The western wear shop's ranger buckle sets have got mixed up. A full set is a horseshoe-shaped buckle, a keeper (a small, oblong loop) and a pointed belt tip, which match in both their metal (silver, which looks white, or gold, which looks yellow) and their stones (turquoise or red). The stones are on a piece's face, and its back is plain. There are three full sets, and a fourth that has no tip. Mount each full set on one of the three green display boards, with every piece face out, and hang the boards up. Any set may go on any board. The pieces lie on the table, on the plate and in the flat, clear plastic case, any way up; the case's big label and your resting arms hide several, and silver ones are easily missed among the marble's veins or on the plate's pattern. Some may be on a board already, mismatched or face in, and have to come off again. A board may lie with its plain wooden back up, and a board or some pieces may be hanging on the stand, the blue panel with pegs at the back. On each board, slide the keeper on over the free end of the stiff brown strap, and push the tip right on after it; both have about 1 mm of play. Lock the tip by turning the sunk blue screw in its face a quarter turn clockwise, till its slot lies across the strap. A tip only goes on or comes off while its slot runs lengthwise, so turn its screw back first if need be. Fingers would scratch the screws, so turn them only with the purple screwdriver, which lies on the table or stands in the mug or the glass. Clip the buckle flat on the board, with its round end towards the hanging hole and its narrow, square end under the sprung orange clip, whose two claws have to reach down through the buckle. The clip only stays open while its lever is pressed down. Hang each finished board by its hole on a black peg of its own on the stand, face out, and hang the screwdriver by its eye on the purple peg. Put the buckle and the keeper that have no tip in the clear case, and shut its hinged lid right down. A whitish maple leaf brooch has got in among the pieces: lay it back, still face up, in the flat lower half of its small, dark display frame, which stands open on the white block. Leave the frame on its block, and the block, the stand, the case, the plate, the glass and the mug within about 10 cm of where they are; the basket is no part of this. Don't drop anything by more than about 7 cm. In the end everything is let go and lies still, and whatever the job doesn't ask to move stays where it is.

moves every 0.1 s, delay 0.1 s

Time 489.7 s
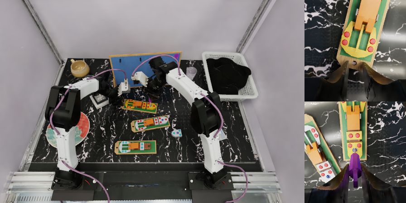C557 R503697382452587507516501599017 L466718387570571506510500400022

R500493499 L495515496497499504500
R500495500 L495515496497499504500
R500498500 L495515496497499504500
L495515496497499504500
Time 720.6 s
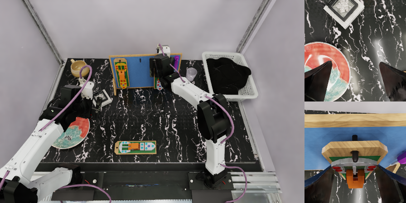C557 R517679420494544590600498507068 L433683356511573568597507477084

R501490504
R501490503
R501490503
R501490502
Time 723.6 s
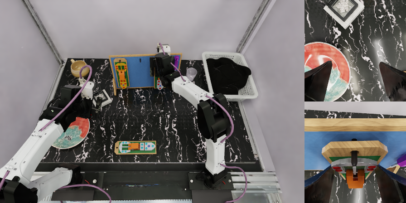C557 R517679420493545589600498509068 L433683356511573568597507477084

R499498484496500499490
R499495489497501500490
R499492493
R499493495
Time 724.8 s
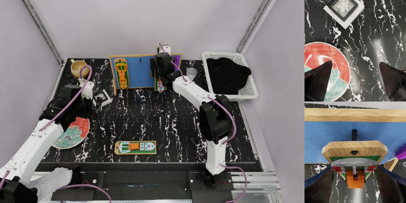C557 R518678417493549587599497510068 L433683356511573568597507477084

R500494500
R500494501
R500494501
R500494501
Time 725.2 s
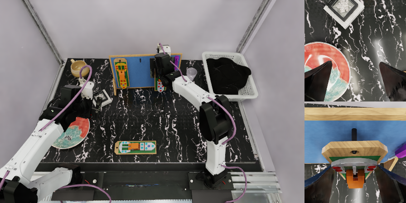C557 R518678417494549587600498509068 L433683356511573568597507477084

R500495501
R501496502
R503497503500500500490
R503497503
R502497503
R499497502
R500497503
R499497503
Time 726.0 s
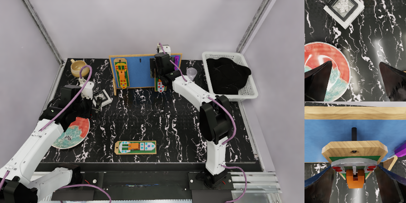C557 R518678416494550586600497509068 L433683356511573568597507477084

R499497503
R499497503
R500497503
R497497501500499500490
R495497500
R495497500
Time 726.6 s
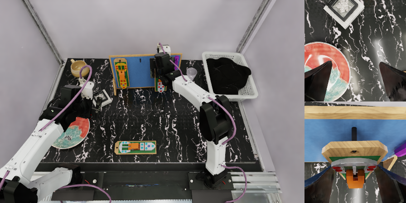C557 R518678416494551586600497509068 L433683356511573568597507477084

R495497501
R497497502
R497497502
R497497503
R498497503
R498497503
R498497503
R500498504501500500490
R501499504
R502499506500500500490
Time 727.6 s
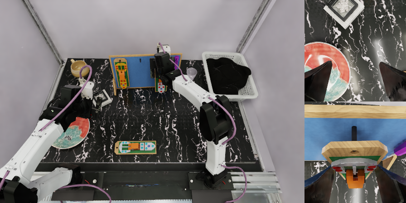C557 R518678415494552585600496509068 L433683356511573568597507477084

R501499508
R499500509
R501511507
R505538498489499495490
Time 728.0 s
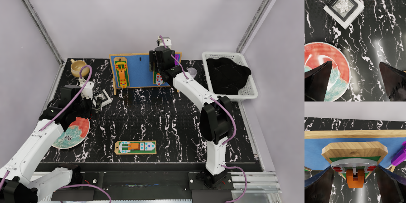C557 R516665420492541591600501509068 L433683356511573568597507477084

R508555494485499493490
R508558495484499492490
R508563495483499492490
R508564496483499492490
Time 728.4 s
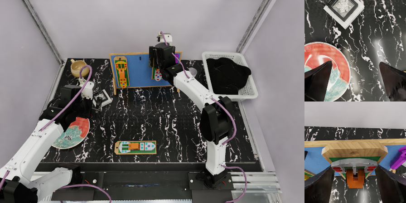C557 R515661421491537592600503509068 L433683356511573568597507477084

R509566496482499491490
R509570495482499491490
R509572494481499491490
R509575494480499490490
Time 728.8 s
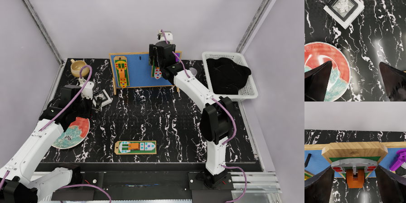C557 R515658422491535593600504509068 L433683356511573568597507477084

R509575494480499490490
R509574494481499491490
R509574493481499491490
R508570491481499491490
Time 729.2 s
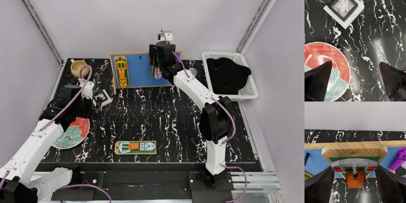C557 R516660423491537593600503508068 L433683356511573568597507477084

R506559489483498492490
R503542488487498494490
R501522489492498496490
R500506492496499498490
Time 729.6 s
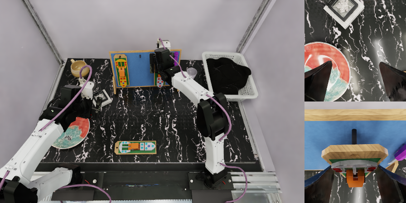C557 R517677422493550587600498509068 L433683356511573568597507477084

R500494496
R499491497
R499491497
R499491497
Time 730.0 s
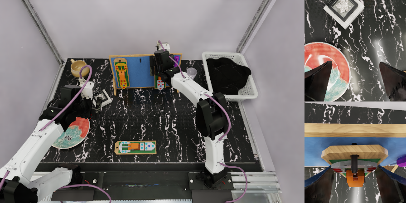C557 R518679421494552585600497509068 L433683356511573568597507477084

R499491497
R499491497
R500491497
R500491498
R501492498
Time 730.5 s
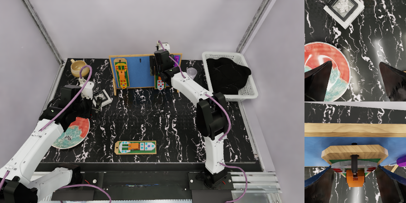C557 R518679421494552585599497510068 L433683356511573568597507477084

R500492500
R500493501
R500493502
R500493503503501501490
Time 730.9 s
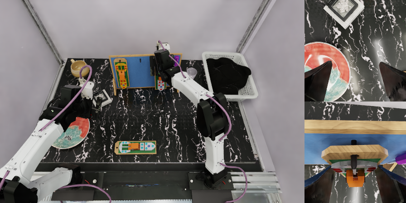C557 R518679420494553584599496510068 L433683356511573568597507477084

R500493503
R499494500
R498495497502500501490
R499495493
R500497490501500500490
R500495490502500501490
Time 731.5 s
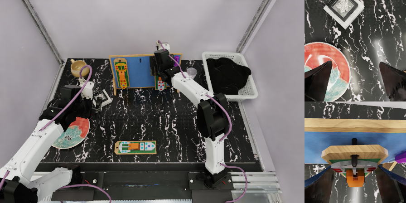C557 R518678419494553584599496510068 L433683356511573568597507477084

R499493494504501503490
R498493498504501503490
R498493501505502504490
R498494504505502504490
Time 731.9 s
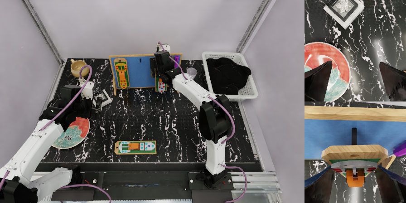C557 R518678416494554584599495510068 L433683356511573568597507477084

R497495504505502504490
R497495504505501504490
R498495504505501504490
R498495504504501503490
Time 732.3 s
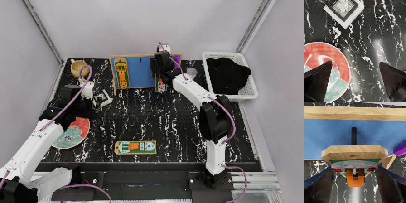C557 R518677415494553585599496510068 L433683356511573568597507477084

R498495504503501503490
R498496505503501502490
R498496505503500502490
R498496504
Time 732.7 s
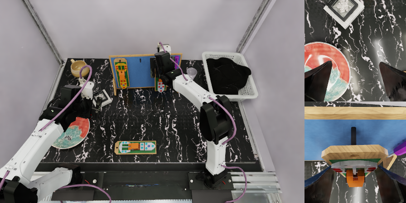C557 R518677415494552585600498509068 L433683356511573568597507477084

R498496504
R498497503
R498497502
R498497502
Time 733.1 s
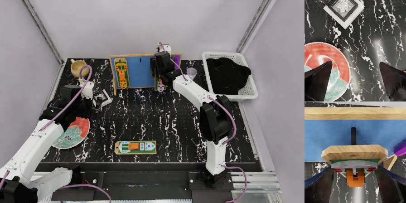C557 R518677416494551586600498509068 L433683356511573568597507477084

R498498501
R500502499
R501506497497500498490
R500507497497500498490
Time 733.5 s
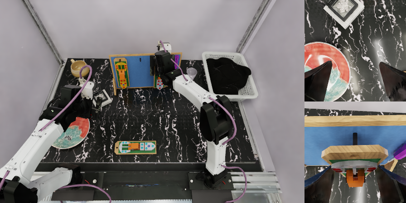C557 R517674417493547588600500509068 L433683356511573568597507477084

R500507496497499498490
R503507498496500498490
R505508499496500498490
R504508501496500498490
R503509502496500498490
R503509504496500498490
R503509506496500498490
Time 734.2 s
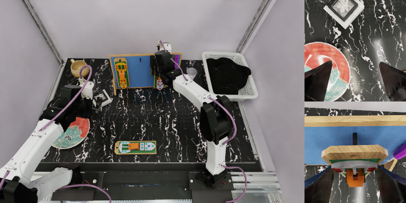C557 R517674417493548587600499509068 L433683356511573568597507477084

R502510508497500499490
R502512510497500499490
R502516511497500498490
R502518512496500498490
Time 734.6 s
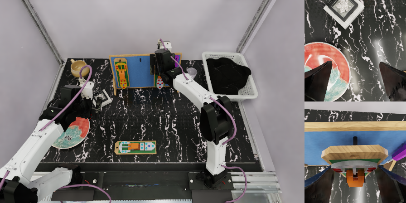C557 R517672417493548588600499509068 L433683356511573568597507477084

R502519512496500498490
R502520511496500498490
R503521509496500498490
R503521508496499498490
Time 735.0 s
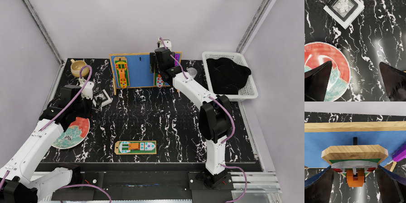C557 R517672419493547588600500508068 L433683356511573568597507477084

R503521508496499498490
R502521508496499498490
R503521508496500498490
R503521508496500498490
R503521508496500498490
R503522506495499498490
R503522502495499498490
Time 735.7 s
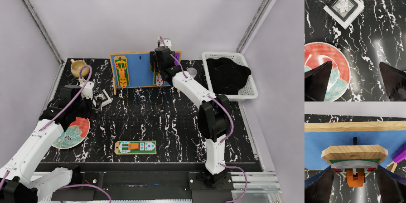C557 R517672421493546588600500508068 L433683356511573568597507477084

R502518498495499498490
R500510496497499498490
R500505495
R501502496
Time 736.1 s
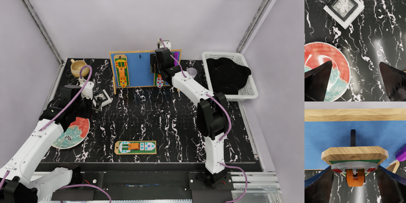C557 R517677422492550586600499509068 L433683356511573568597507477084

R502499497
R501492500
R501491500503502500490
R501492500
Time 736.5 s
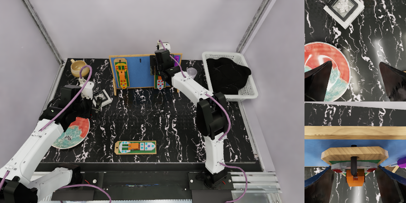C557 R518679421492552585599498510068 L433683356511573568597507477084

R501492500
R501492500
R500493499
R501493499
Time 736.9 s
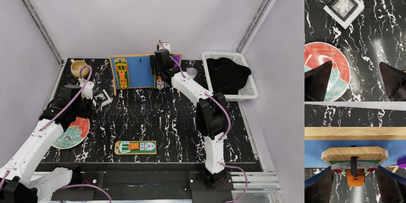C557 R518679421493552585600498509068 L433683356511573568597507477084

R500493499
R500493499
R500493499
R500493499
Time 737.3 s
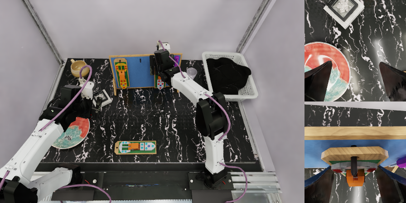C557 R518679421494551586600497508068 L433683356511573568597507477084

R500493500
R500493499
R499494497
R498494495
R499496490500499500490
R500499486499499500490
R499498487497499500490
R497498490496499501490
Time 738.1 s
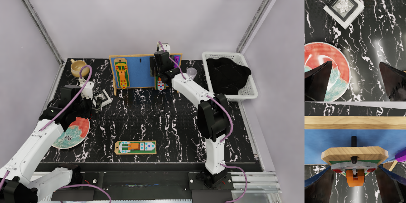C557 R518678418494552585600496509068 L433683356511573568597507477084

R496496497497499502490
R495493500498499503490
R494493501498499503490
R494493502499499503490
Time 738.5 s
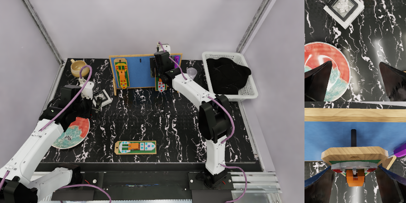C557 R518678416495554584600496509068 L433683356511573568597507477084

R494493503499499503490
R494494504500499503490
R494494504500499503490
R494494505501499503490
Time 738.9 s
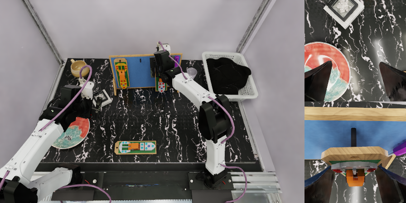C557 R519678415495555583599496509068 L433683356511573568597507477084

R494495505501500503490
R494496506502499503490
R494497507502499503490
R496505504
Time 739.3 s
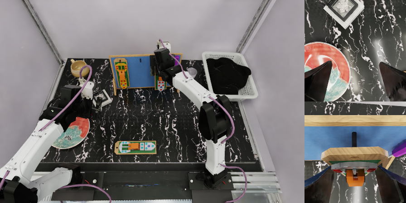C557 R518674416494554584600497508068 L433683356511573568597507477084

R497509502
R497510502
R497510502
R498510501
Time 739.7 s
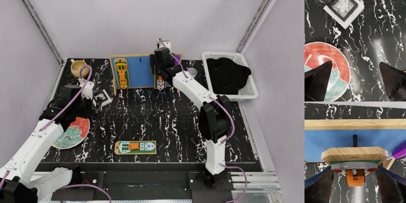C557 R517673417494553585600498508068 L433683356511573568597507477084

R499511500
R500512500
R501512499
R501512499497500498490
